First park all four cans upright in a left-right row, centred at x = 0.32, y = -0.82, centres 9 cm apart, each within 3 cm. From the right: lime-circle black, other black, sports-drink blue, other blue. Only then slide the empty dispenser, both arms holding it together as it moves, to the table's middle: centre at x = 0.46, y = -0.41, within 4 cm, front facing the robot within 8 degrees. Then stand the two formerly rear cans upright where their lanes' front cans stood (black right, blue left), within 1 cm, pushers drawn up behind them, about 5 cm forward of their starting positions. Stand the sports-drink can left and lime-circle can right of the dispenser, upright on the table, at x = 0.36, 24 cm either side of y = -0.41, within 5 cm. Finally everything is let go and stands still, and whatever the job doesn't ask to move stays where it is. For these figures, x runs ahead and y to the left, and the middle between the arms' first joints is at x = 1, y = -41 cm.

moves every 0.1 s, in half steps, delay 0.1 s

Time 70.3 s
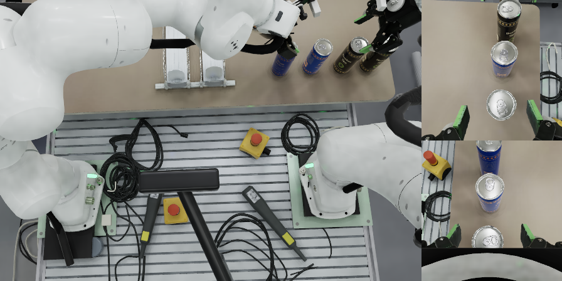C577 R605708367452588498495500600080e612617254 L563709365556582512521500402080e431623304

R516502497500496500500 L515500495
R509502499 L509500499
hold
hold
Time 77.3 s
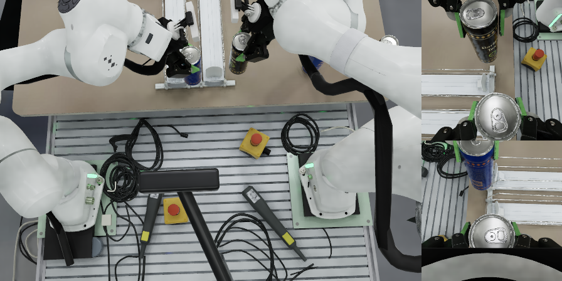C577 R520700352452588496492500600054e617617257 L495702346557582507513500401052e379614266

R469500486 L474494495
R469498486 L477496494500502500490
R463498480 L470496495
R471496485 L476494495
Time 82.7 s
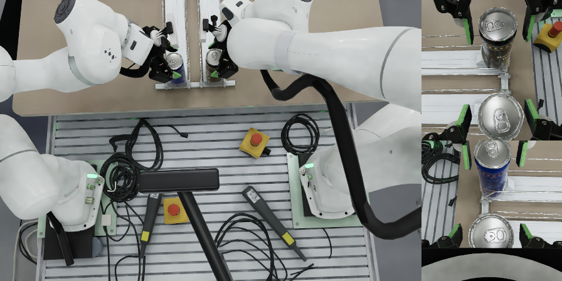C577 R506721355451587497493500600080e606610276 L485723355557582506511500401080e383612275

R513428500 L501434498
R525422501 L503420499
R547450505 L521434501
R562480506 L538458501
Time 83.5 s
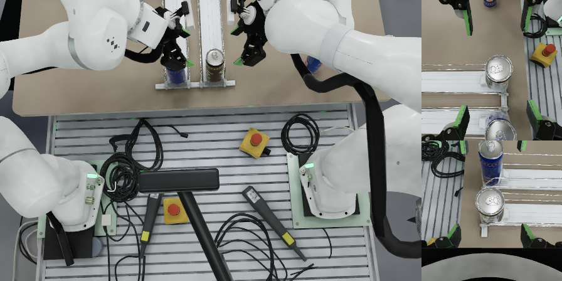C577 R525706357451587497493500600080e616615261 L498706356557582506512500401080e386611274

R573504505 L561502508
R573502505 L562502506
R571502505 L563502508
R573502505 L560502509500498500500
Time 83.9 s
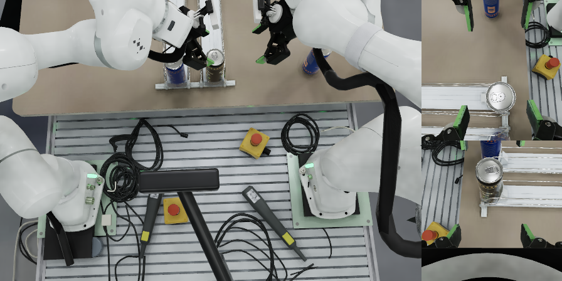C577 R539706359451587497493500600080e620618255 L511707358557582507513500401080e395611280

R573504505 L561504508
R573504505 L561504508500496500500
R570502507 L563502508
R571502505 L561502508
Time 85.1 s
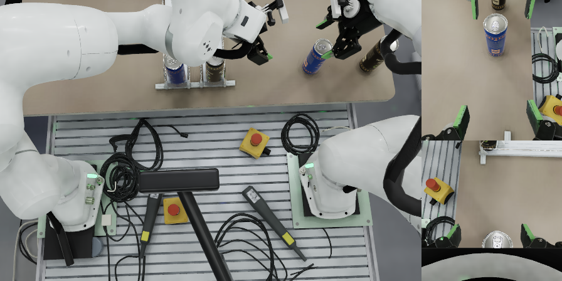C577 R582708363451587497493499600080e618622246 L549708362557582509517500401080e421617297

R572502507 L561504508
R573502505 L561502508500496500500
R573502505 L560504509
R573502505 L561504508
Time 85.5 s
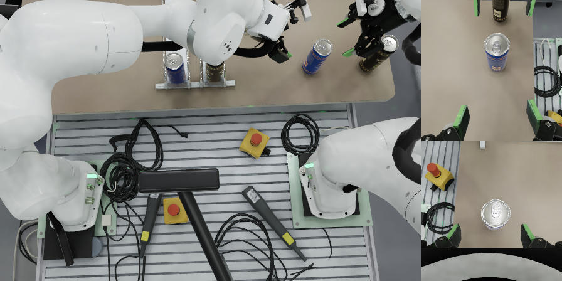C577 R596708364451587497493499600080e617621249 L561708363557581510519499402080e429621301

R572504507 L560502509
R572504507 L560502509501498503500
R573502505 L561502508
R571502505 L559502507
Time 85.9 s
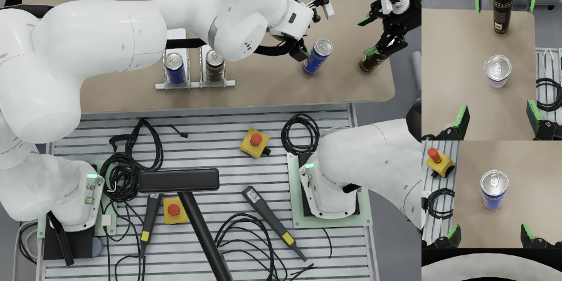C577 R611708366451587497493499600080e617619253 L574709364557582511519500402080e437627304

R544502503 L536502507
R537502503 L529502508499498502500
R537502503 L528500504
R544500503 L537502503
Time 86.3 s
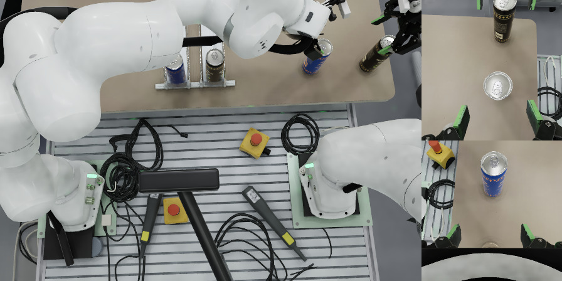C577 R619708367451587497493499600080e617617256 L581709365556582511520500402080e443631305

R532502501 L526504503
R523502500 L518502504
R523502500 L514498503500498500500
R521500501 L516500504
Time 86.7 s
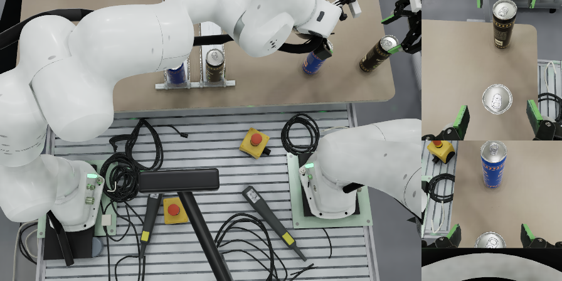C577 R625709367451587497493499600080e618616259 L586709365556582511520499402080e447635306

R518500502 L514504503
R517502500 L512502502
R519502501 L512502502
R517500500 L512500502
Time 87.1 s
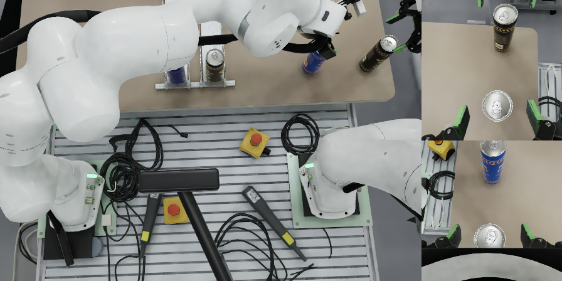C577 R628709367451587497493499600080e618616261 L588709366557582511520499402080e449637307

R511500500 L506502502
R504502500
hold
hold
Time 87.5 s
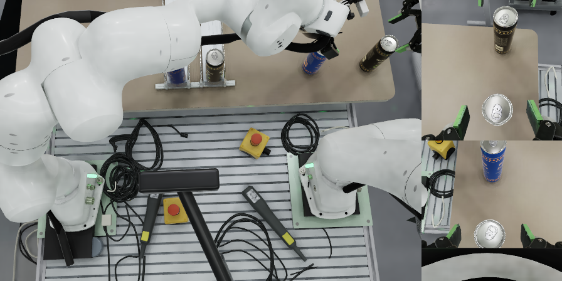C577 R628709367451587497493499600080e618615261 L589709366556582511521499402080e449637307

R503502499
R503502499
R503500499
hold
R502518501 L500520500
R500536500 L500540500
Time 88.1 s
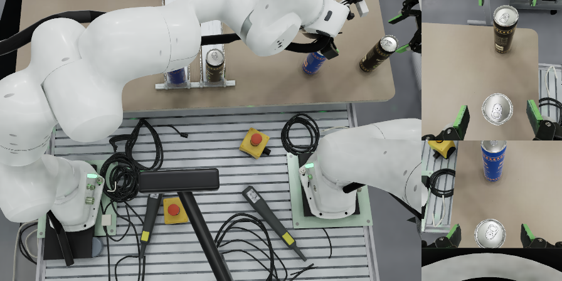C577 R629709367452587497493500600080e618615262 L589710366556582511521499402080e450638307

R500550500 L504552501
R499542502 L506546500
R499530502 L504532500
R497522501 L502522501
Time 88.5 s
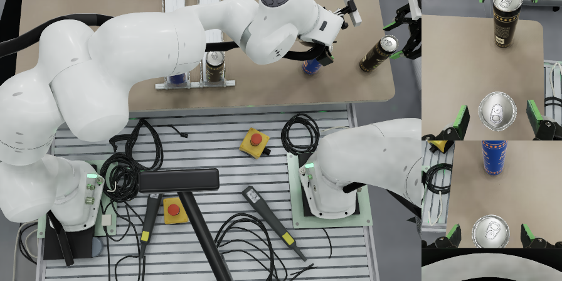C577 R629718367452588496493500600080e618614265 L589720366556582512521500402080e452640308

R497518501 L502518501
R499516502 L502518501
R499514504 L502516501
R497514503 L502514501
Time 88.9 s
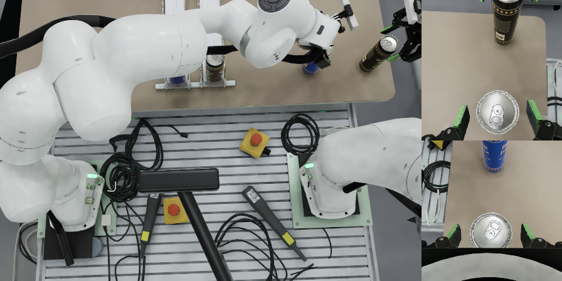C577 R629722367452588496493500600080e618614267 L589724366556582512521500402080e452641308

R497512501 L504514501
R497514501 L504516501
R499510502 L504512501
R497506503 L503504499
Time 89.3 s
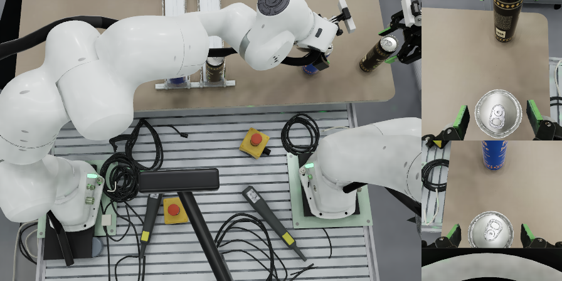C577 R629724367452588496493500600080e618614268 L589727366556582512521500402080e453642309

R497500501
hold
hold
hold
R499498502499500502460 L502500501500500500460
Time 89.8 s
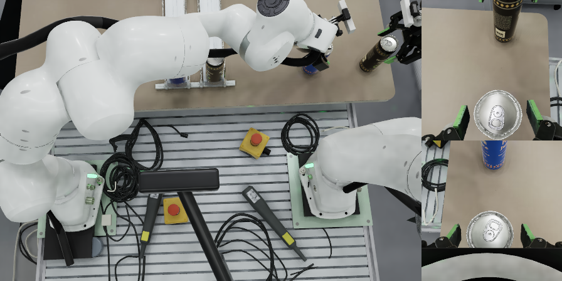C577 R629724367452588496493500600080e618613268 L589727366556582512521500402080e453642309

R500498500500500500460 L502500501500500500460
R500498500500500500460 L502498501500500500460
R500500500500500500460 L502500501500500500460
R500500500500500500460 L500500500500500500460
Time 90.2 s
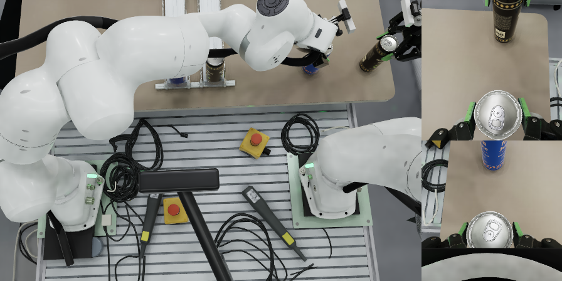C577 R629724367451587497493500600054e618613268 L589726366556582512521500402052e453642309

R500500500500500500460 L500500500500500500460
R500492500500500500460 L500478500500500500460
R500482500500500500460 L500454500500500500460
R498470499 L483432505
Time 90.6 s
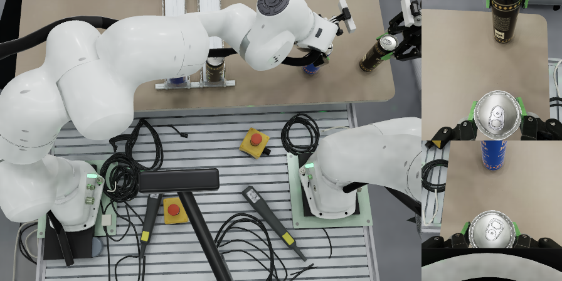C577 R629723367451587497493500600054e618614268 L589723366556582511521500402052e452641308

R496462499 L467432509
R496472499 L467456509
R487474500 L458472510
R478474501 L446478512
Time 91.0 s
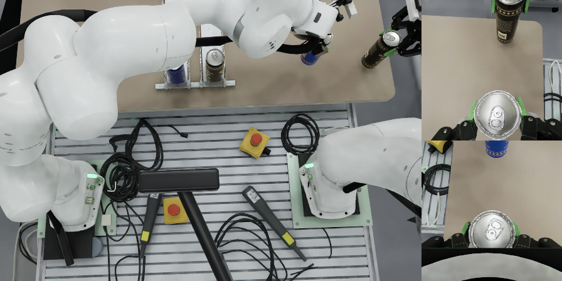C577 R627718367451587497493500600054e618615264 L583713367556582512521500402052e445634307

R469476503 L429474519
R465486502 L430474517
R463496503 L436480513
R462496505 L437480515
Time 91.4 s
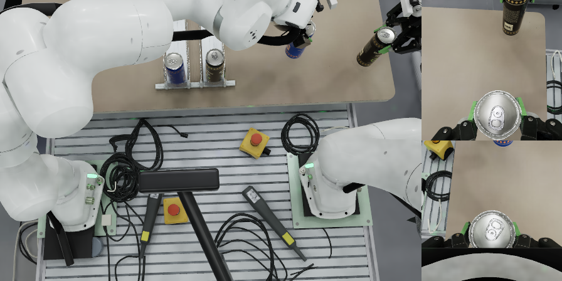C577 R621715368452587496493500600054e618615262 L569709371556582512521500402052e437627306

R462496505 L434476516
R462496505 L433476514
R462498505 L434478512
R462498505 L433478514
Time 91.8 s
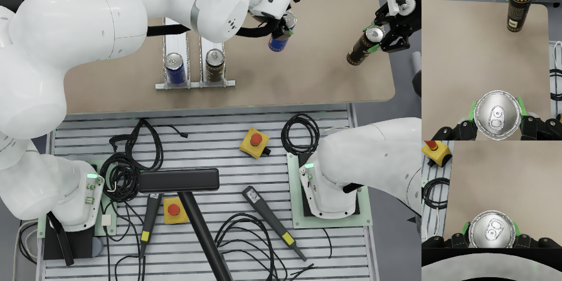C577 R613715369452588496493500600054e618616260 L555705375556582512521500402052e428621303

R462498505 L432478516
R460496504 L433478514
R462496505 L435480510
R462496505 L433482509
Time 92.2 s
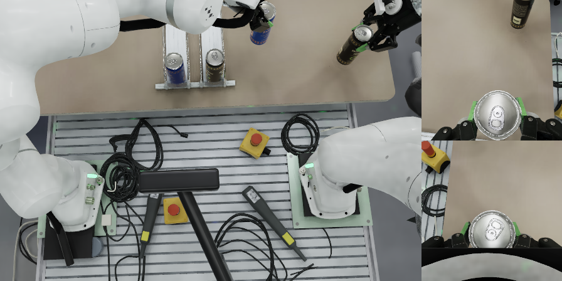C577 R605715369452588496493500600054e618616259 L542701379556582512521500402052e419617300

R462498505 L429486508
R460498504 L428488505
R462496505 L430490500
R462496505 L429492497
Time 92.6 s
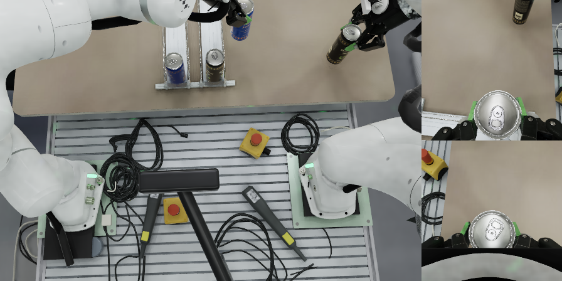C577 R598715370452588496493500600054e618616259 L527699380556582512521500402052e411614295

R462496505 L429494497
R460498504 L427496496
R462496505 L429496495
R462496505 L430496493
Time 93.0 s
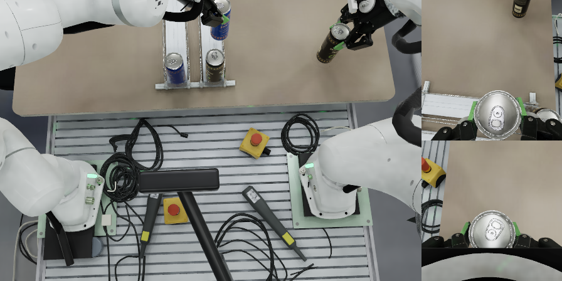C577 R590715371452588496493500600054e618616259 L513699380556582512521500402052e403612289

R462496505 L429496495
R460498504 L427496495
R460498504 L429496495
R462498505 L430496493
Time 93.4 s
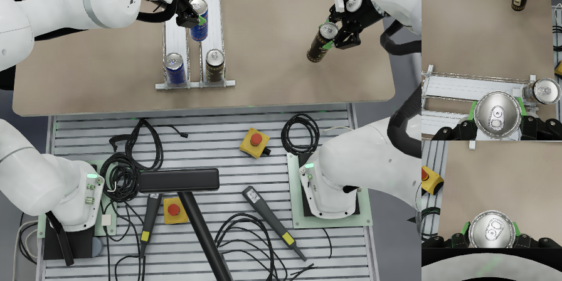C577 R582715371452588496493500600054e618616260 L498699379556582512521500402052e395611282

R461496507 L429496495
R461498507 L427498495
R461500507 L429496495
R462500505 L429498495
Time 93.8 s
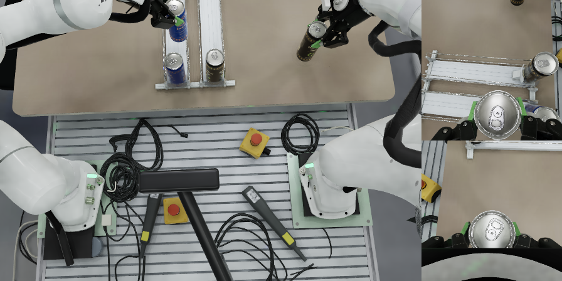C577 R575715372452588496493500600054e619616261 L483699378556582512521500402052e387611276

R462498505 L429496495
R461498507 L427498495
R461498507 L428500493
R461498507 L428504493e480508461
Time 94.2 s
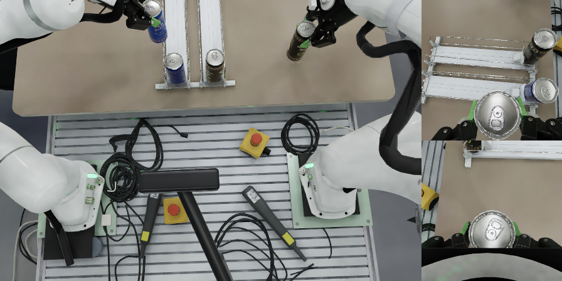C577 R567716373452588496493500600054e618615264 L469699378556582512521500402052e382612269

R461496507 L433514490e483508464
R461498507 L436522487
R463498508 L442532483
R463498508 L443536481
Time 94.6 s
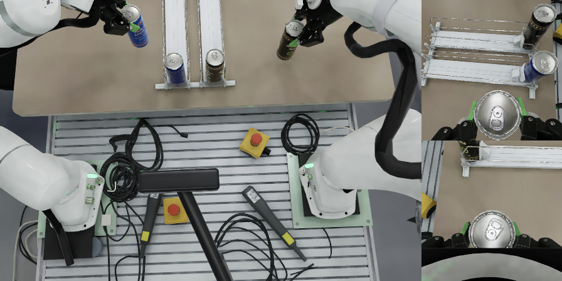C577 R560716373452588496493500600054e618614266 L456704376556582511521499402052e378614264

R470502506 L442538483
R473504505 L444538484
R481508506 L446538484
R483510505 L451536484
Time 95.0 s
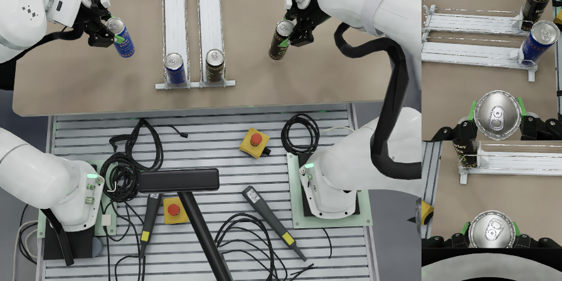C577 R555717374452588496493500600054e617613269 L444712372556582511521499402052e376615260

R490506503 L469522491
R490508503 L482518496
R490512503 L486522497
R492512504 L488522498
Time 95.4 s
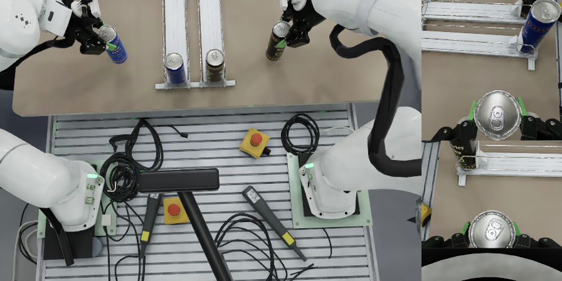C577 R553719374452588496493500600054e616612271 L439717370556582511521499402052e375616259

R495510502 L494520500
R497506503 L499516502
R497508503 L496522499
R497506503 L498512499
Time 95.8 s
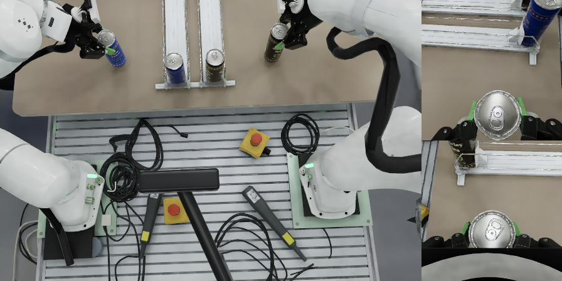C577 R553722374452588496493500600054e615612273 L437722370556582511521499402052e375615261

R497504503 L502506501
R499504502 L501510503
R499506502 L499514502
R497506503 L499514502
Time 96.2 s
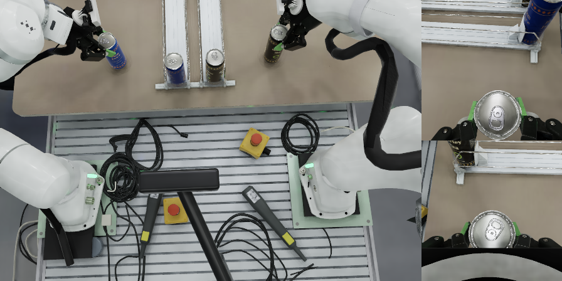C577 R553723374452588496493500600054e615612274 L437724370556582511521499402052e375615263

R497506503 L502512501
R497502503 L502508501
hold
R497496503
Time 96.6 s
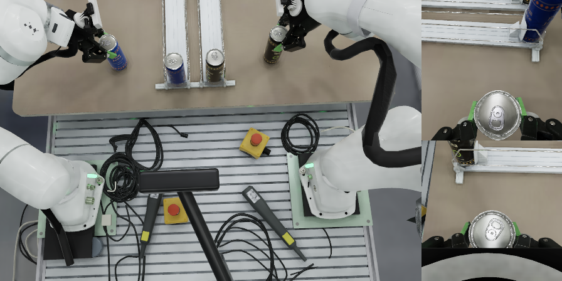C577 R553724374452588496493500600054e615611274 L437726370556582512521500402052e375615264

R497496503
R499498502
R499498502
hold
hold
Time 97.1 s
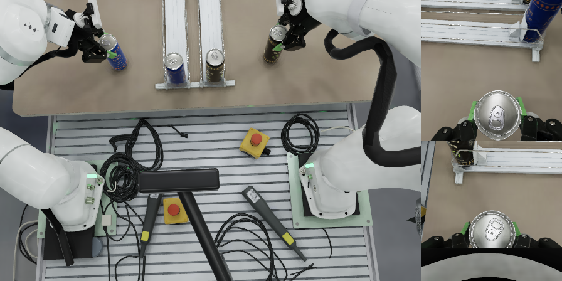C577 R552724374452587497493500600054e615611274 L437726370556582512521500402052e375615264

hold
R500500500500500500533 L500500500500500500535
R500500500500500500533 L500500500500500500535
R500500500500500500533 L500500500500500500535
R501500498500500500527 L500500500500500500529
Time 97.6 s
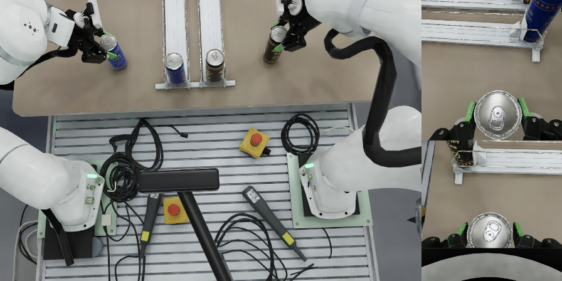C577 R552723375451587497493500600069e615612274 L437726370556582512521500402067e375615263

R501478498500500500518 L500476500500500500520
R501456498500500500510 L500454500500500500512
R503420499 L499420497
R505404498 L495406496
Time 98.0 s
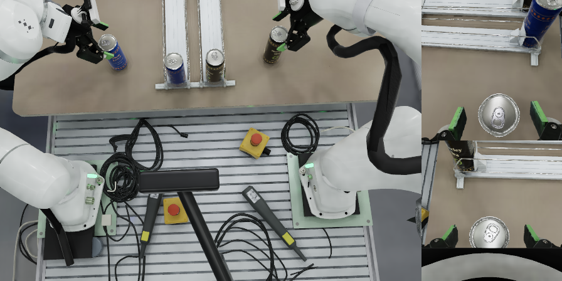C577 R552715375451587497493500600087e616613270 L438717370557581513521500402087e374616259

R503414497 L495416496
R503438497 L495438496
R504478500 L497478497
R504494501 L498494499
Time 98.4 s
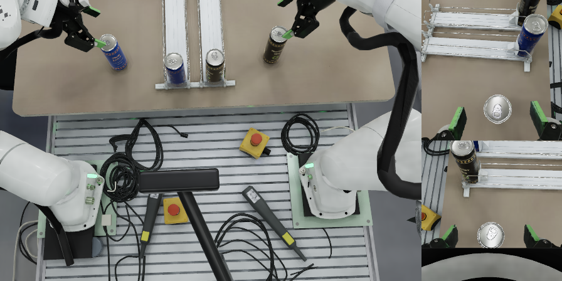C577 R552701374451587497493500600087e618615264 L438703370557581512521500402087e373619251

R504504500 L496506499
L497502501
L497502501
hold
hold
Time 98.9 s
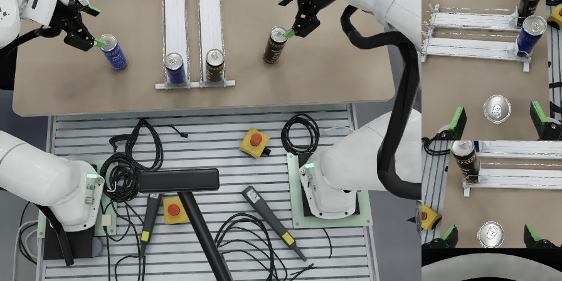C577 R552701374451587497493500600087e618615264 L438703370557582512521500402087e373619251

hold
hold
hold
hold
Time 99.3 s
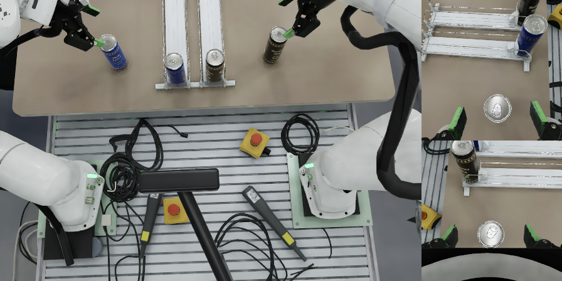C577 R552701374451587497493500600087e618615264 L437703370556582512521500402087e373619251

hold
hold
hold
hold
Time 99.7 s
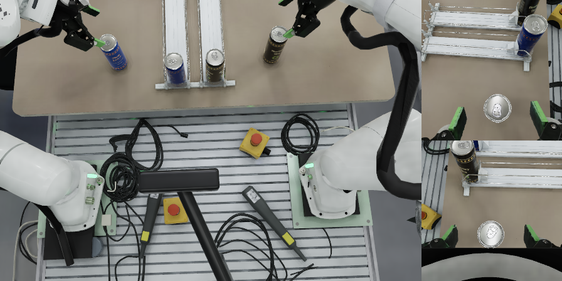C577 R552701374451587497493500600087e618615264 L437703370556582512521500402087e373619251

hold
hold
hold
hold
